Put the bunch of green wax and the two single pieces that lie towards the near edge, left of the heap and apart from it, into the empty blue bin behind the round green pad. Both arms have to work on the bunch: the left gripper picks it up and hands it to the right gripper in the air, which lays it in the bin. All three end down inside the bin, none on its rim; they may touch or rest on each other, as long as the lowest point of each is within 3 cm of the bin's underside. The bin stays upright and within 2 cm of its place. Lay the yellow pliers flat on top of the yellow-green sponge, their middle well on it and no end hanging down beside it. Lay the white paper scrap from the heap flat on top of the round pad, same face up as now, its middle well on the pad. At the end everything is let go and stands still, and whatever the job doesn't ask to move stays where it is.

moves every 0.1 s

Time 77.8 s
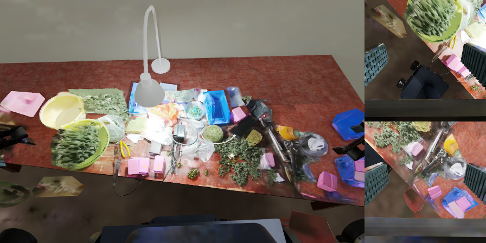C559 R625635314498596529574482565087 L382634305498596529575482564086

R488510505500498501465
R477520508499496501466
R466530512498494501474
R459535515497493501494
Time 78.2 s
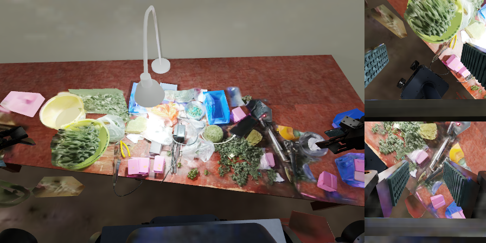C559 R614643319493595529571484569045 L382635305498596529575482564086

R457538515497493502508
R457538515498493502500
R456538515498492502500
R456538514497492502500
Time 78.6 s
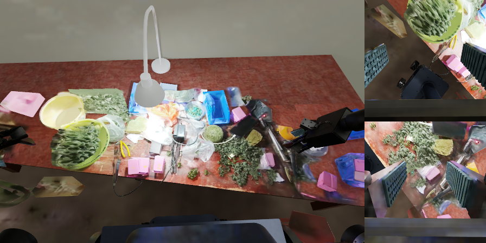C559 R595658326487596526564489576050 L382635305498596529575482564086

R455539510497492502500
R455540507498491502500
R454540503498492502500
R454540498497492502500
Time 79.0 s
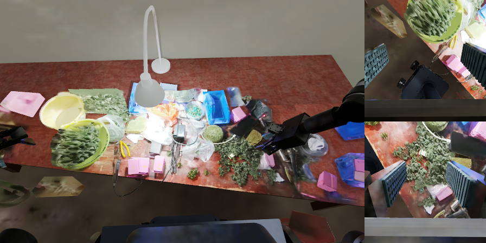C559 R579671329481596523557492582050 L382634305498596529575482564086

R454539493497492502500
R454539489498492502500
R454539486498491502500
R455540484497491502500
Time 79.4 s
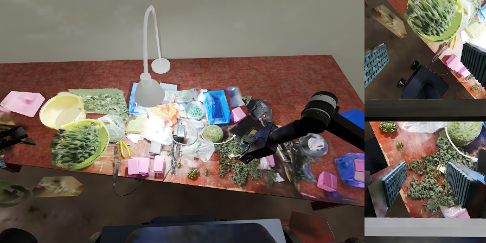C559 R560687326475595518548496588050 L382634305498596529575482564086

R457542484498492502500
R459544485498493502500
R463547485498495501500
R466549485
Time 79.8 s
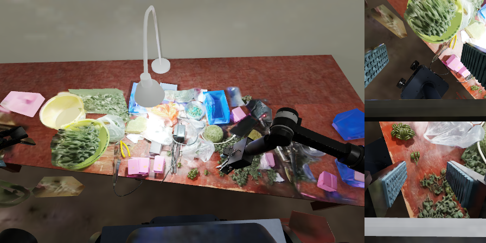C559 R542707321472595514541499591050 L382634305498596529575482564086

R473542487
R480534489
R490518493
R496505495
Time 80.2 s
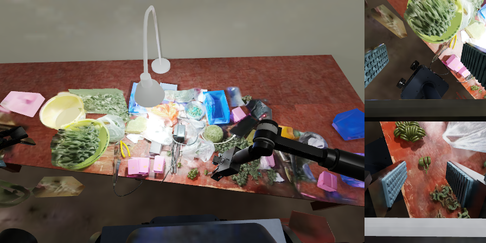C559 R536718318472595513540500592050 L382634305498596529575482564086

R499501497
R499501497
R499501497
R499501497
R500501498
R500500499
hold
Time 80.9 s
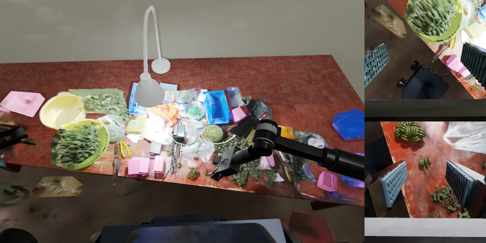C559 R535718318472595513540500592050 L382634305498596529575482564086

R496512500500501500490
R493523501500502500490
R491528501500502500491
R491530502
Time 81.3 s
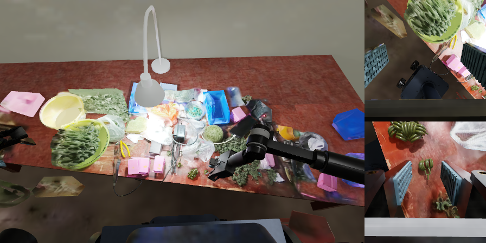C559 R533726318472595514542499591037 L382634305498596529575482564086

R493523501
R495515500
R496511501
R497511501
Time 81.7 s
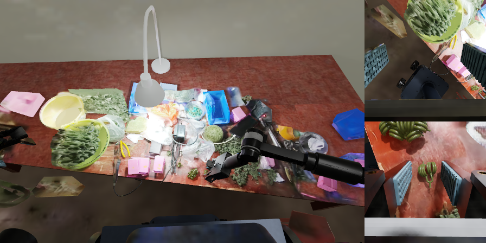C559 R531734319472595513542500591037 L382634305498596529575482564086

R498506501500501500462
R499502500500501500462
R500500500500500500473
R500500500500500500478
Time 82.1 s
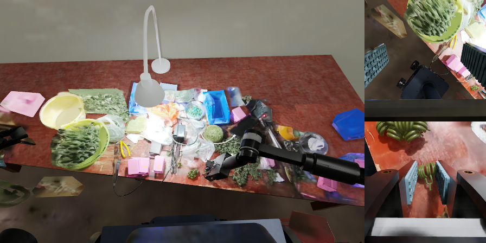C559 R530735319472595514543499590023 L382634305498596529575482564086

R500500500500500500478
R500500500500500500478
R501495499
R503491498
R506480497
R509471496
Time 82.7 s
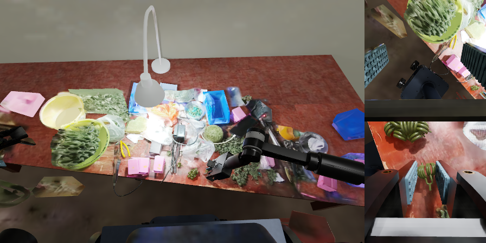C559 R532729318472595514543500590023 L382634305498596529575482564086

R509469497
R508472498
R505484499
R502495500
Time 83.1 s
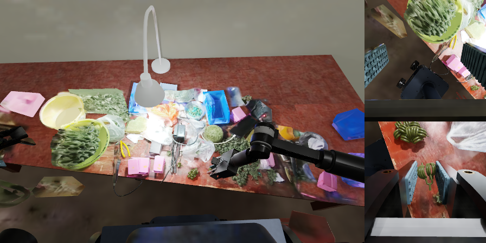C559 R534720317472595514543499590023 L382634305498596529575482564086

hold
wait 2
R503486505501499499490
R506473511502497498490
R510465525502496498490
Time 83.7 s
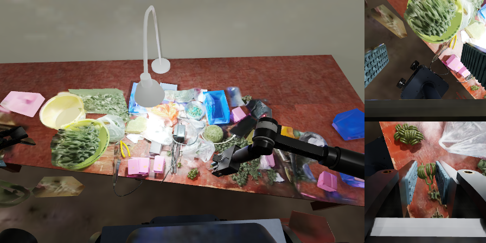C559 R536713320473595514540498592023 L382634305498596529575482564086

R513462535503496497490
R515476547506493494490
R515491553507490491490
R515498555507490491490
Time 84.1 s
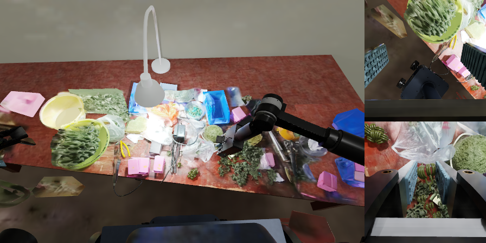C559 R542705337479596518530488595023 L382634305498596529575482564086

R514500555506491492490
R514501555506491493490
R513501555506491493490
R514502555506491492490
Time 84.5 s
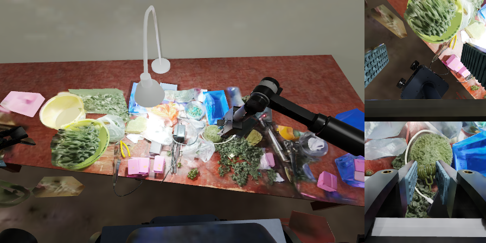C559 R548705364488596526512475596023 L382634305498596529575482564086

R514502555506491492490
R514503555506491492490
R513503555507491492490
R509517549505493494490
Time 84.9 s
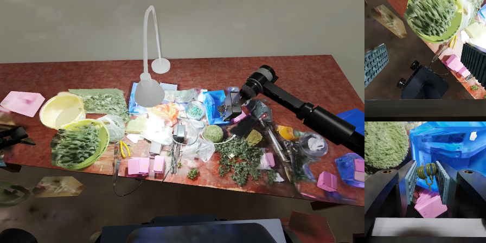C559 R553707388495594535495465594023 L382634305498596529575482564086

R507530544503495496490
R502542532
R498548523
R497540513
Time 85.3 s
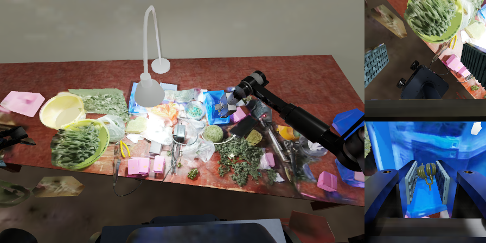C559 R555724401496593536491464593023 L382634305498596529575482564086

R498529508
R498520507
R499516507
R499509503500500500516
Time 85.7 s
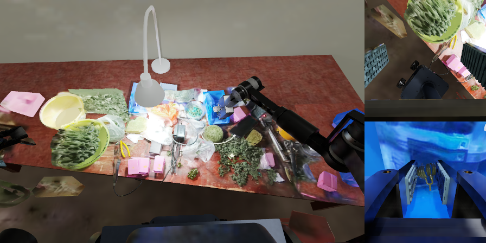C559 R554732404497593536491463593023 L382634305498596529575482564086

R499502500500501500516
R499500500500500500515
R499500500500500500507
hold
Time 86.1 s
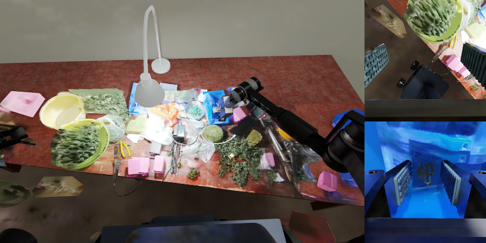C559 R554732403496593536491464593037 L382634305498596529575482564086

hold
hold
R501490496
R502480492
R504465488
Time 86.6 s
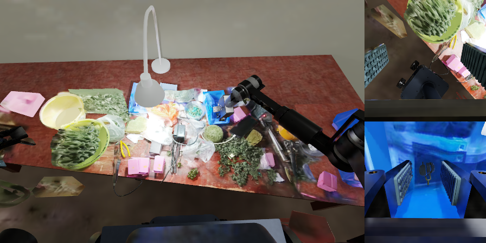C559 R554726401496593536491464593037 L382634305498596529575482564086

R503455484
R498452479
R492454474
R480468466497502501500
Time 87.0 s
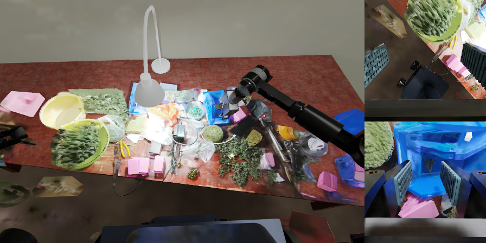C559 R552708391497593536492464593037 L382634305498596529575482564086

R470482461493505501500
R463491459493506500500
R459495458494505500500
R459497458494504500500
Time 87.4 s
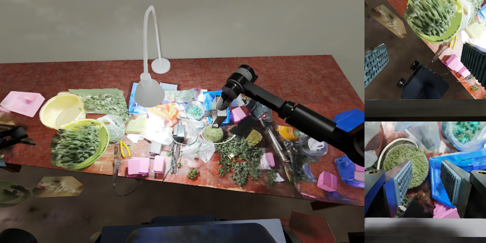C559 R537705373499596526501474596037 L382634305498596529575482564086

R460497458493505500500
R459497458493505501500
R460496458494505501500
R460496458494504500500
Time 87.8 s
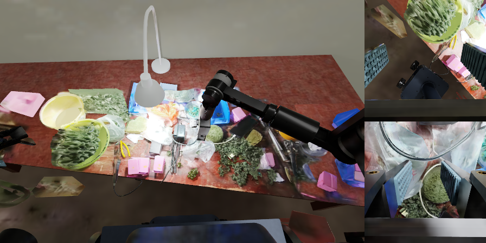C559 R521703355500599517510483598037 L382634305498596529575482564086

R460497458493504500500
R460500458492506500500
R460502457492506501500
R466518461495503501500
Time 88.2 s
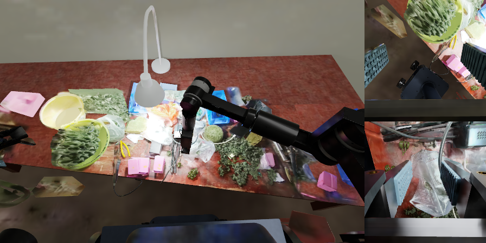C559 R507703339500600507518493598037 L382634305498596529575482564086

R473533467
R483535476
R490530484
R496517492
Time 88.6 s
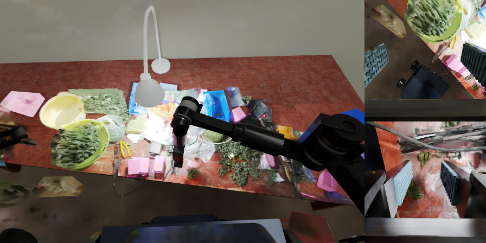C559 R499717328500600505518495598037 L382634305498596529575482564086

R499505497
hold
hold
R500513502500499499496
R499527503501498499500
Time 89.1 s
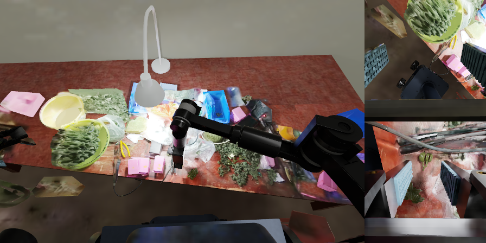C559 R499721329501600506517494598035 L382634305498596529575482564086

R499530501
R499527501500498499500
R499520501
R499514499
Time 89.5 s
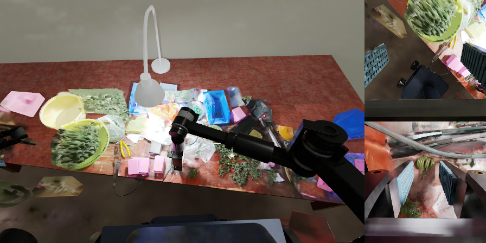C559 R499731329501600506515494599033 L382634305498596529575482564086

R500512500
R500513501
R500508500500500500467
R500502499500500500467
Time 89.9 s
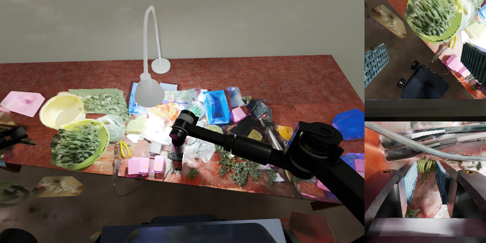C559 R499735329501600506515494599024 L382634305498596529575482564086

R500500500500500500477
R500500500500500500477
R500500500500500500477
R500495500
R500489500
R500477499
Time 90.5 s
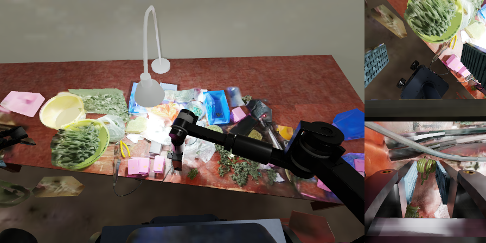C559 R498731329501600506514494599024 L382634305498596529575482564086

R500467499
R500466499
R500469500
R500483500
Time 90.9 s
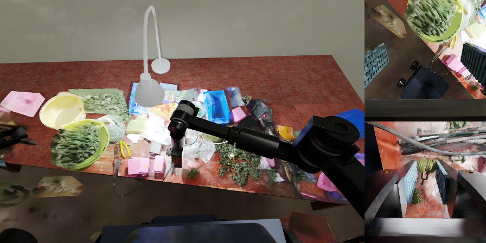C559 R498719328501600506514494599024 L382634305498596529575482564086

R500495501
hold
hold
R502485505
R505471511501499500490
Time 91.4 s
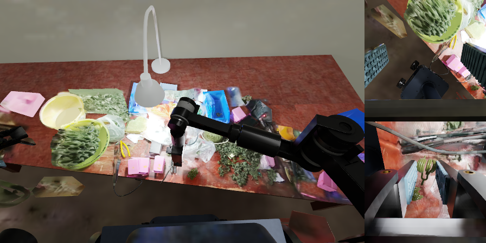C559 R499715329501600506514494599024 L382634305498596529575482564086

R514464523503498500490
R522463532504498500490
R530477540506496500490
R536492545507495500490
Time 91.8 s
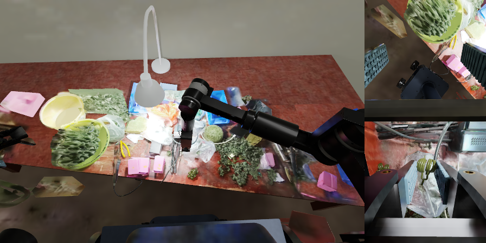C559 R508703343501599513509487599024 L382634305498596529575482564086

R539500546507496500490
R539503545506496500490
R539504545506496500490
R539504545506496500490
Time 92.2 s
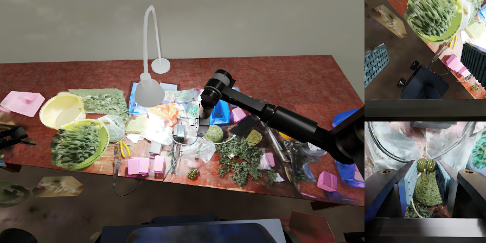C559 R522704361499598521503479598024 L382634305498596529575482564086

R539503545506496500490
R539503545506496500490
R539504544507496500490
R539504544507496500490
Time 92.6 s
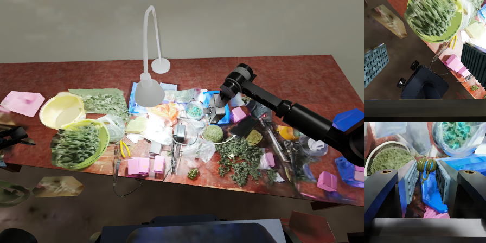C559 R539705382497595532495468595024 L382634305498596529575482564086

R533516543505497500490
R527527541504498500490
R514541531
R503549522
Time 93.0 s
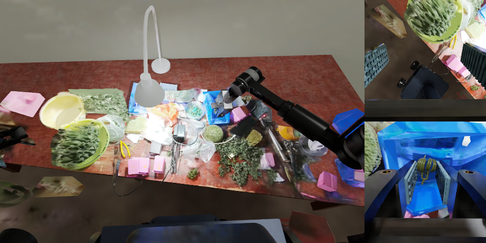C559 R549718399497593537492463593024 L382634305498596529575482564086

R497541513
R497529509
R497521507
R499517506
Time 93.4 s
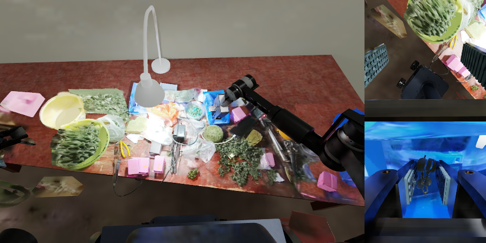C559 R548729403497593536492463593024 L382634305498596529575482564086

R499509502500500500515
R499503500500500500515
R499500500500499500514
R500500500500500500507
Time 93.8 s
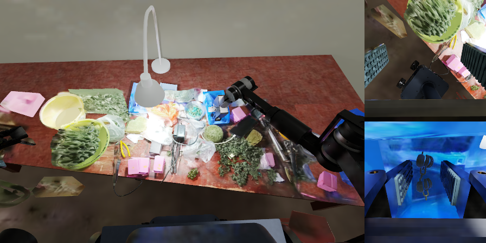C559 R548731403497593536492464593036 L382634305498596529575482564086

hold
hold
R499490497
R500480493
R501465489
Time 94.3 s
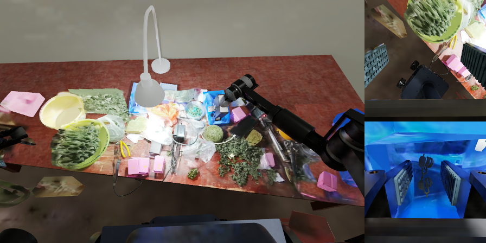C559 R547725400496593536492464593036 L382634305498596529575482564086

R503456484
R505454477
R507456469
R511471458494496499511
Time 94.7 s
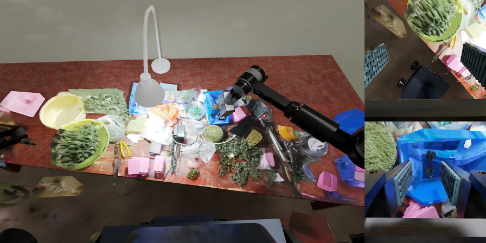C559 R549708389496594535490465593037 L382634305498596529575482564086

R514485450488493498511
R514493446487494498509
R513496445489495498500
R514498445489495498500
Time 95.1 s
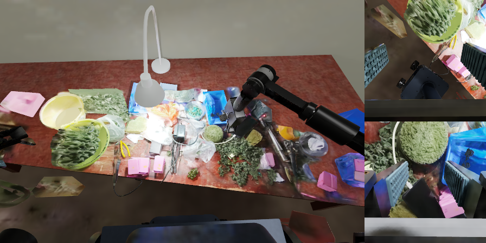C559 R555705366497598517481483597046 L382634305498596529575482564086

R515499445489495498500
R514506447488494498500
R514513448486493497500
R510531463491496498500
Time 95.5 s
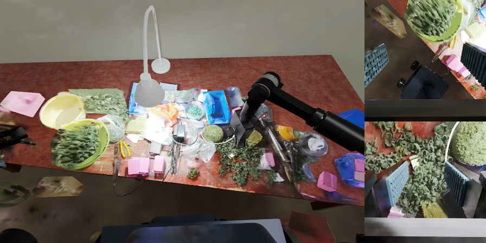C559 R561709345500600500472500596046 L382634305498596529575482564086

R506546479
R503544491
R501536498
R500518501
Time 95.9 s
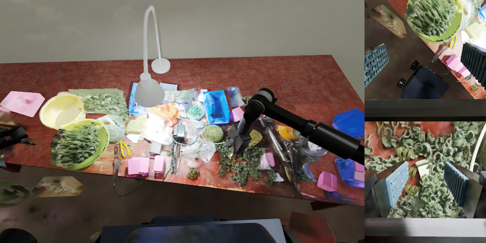C559 R562725341501600499472502596046 L382634305498596529575482564086

R500505500
hold
hold
R497508501501499500491
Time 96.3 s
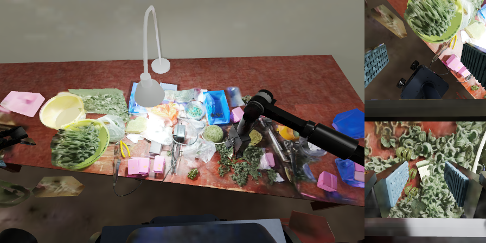C559 R562726341501600499471501596045 L382634305498596529575482564086

R494516501501499500491
R495516500500499500492
R498513500
R500509500
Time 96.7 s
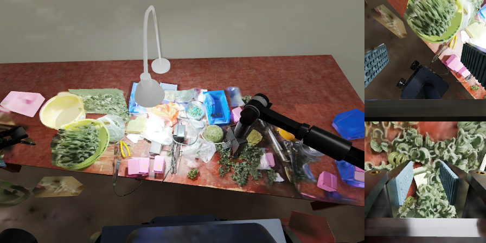C559 R561732342501600499470501595034 L382634305498596529575482564086

R500507500
R501504500
hold
R502500499
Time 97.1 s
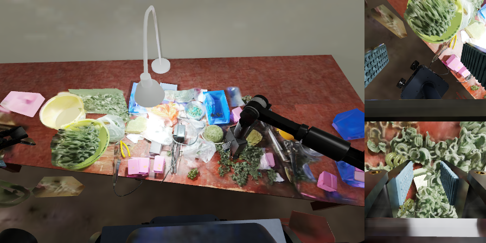C559 R561733342501600499470501595034 L382634305498596529575482564086

R503500499
R504500500
R503500500
R503500499
